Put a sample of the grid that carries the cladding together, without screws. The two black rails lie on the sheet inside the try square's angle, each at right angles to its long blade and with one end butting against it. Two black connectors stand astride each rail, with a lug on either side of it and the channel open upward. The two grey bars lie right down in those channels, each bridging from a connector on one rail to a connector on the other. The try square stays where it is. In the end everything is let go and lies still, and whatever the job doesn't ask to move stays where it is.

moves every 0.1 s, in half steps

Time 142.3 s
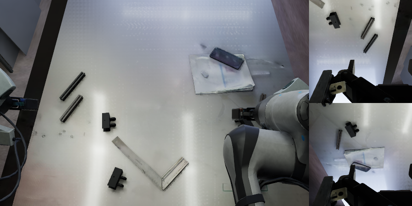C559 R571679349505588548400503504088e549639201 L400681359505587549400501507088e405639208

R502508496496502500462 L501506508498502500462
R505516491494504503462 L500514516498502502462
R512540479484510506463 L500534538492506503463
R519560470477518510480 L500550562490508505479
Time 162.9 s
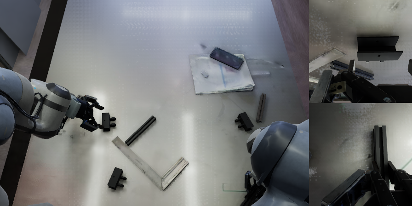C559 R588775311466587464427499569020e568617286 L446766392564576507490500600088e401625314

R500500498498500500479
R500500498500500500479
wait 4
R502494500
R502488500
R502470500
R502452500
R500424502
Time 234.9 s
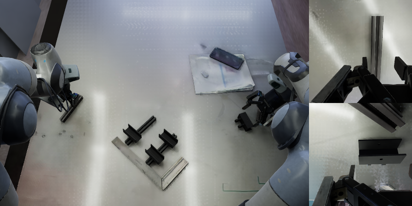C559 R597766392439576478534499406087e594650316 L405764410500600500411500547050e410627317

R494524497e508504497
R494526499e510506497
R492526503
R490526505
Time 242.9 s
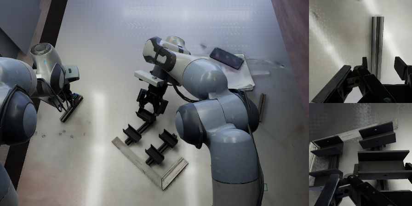C559 R489762390464562430431532565076e540663336 L405764410500600500411500546050e410627317

R484512518500506504490
R484512518500506504490
R483510516500506504490
R483510516500506504490
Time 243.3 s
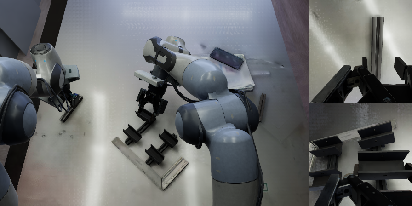C559 R488762390463562431431532565076e540664337 L405764410500600500411500546050e410627317

R485510516
R491510511
R495508507
R496504502
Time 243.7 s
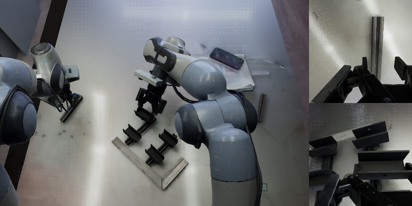C559 R487764392461561431432531566076e540666337 L405764410500600500411500546050e410627317

hold
R500496500
R502496498
R502496498
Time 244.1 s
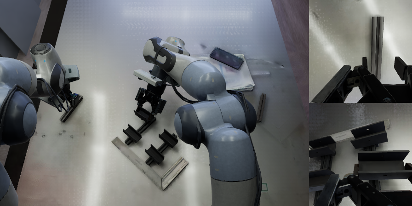C559 R486764392461561431432531567076e540667337 L405764410500600500411500546050e410627317

R502496498
R502496498
R502496496
R502496496
R502496496
R502500496
R502502496
R504506496
R505510493
R505512493
R507514491
R507514489
R507512489
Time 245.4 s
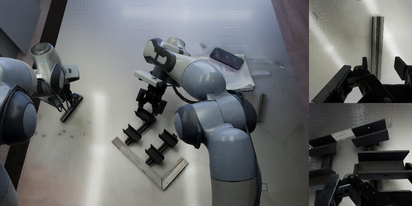C559 R487765392461561431432532567076e540667337 L405764410500600500411500546050e410627317

R507510489
R507508491
R507506491
R507504491
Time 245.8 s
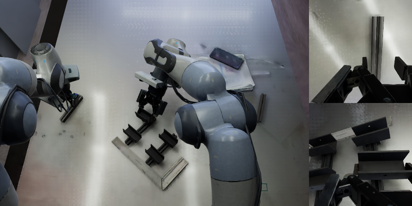C559 R488766391461561431433532567076e540667338 L405764410500600500411500546050e410627317

R505502491
R505502493
R505500493
R505500493
R505500493
R503498494
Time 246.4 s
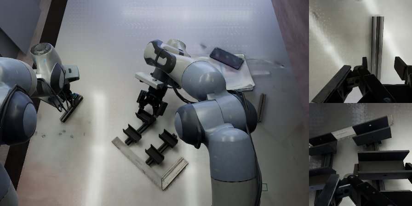C559 R488766391461561431432531567076e540666337 L405764410500600500411500546050e410627317

R504498496
hold
hold
hold
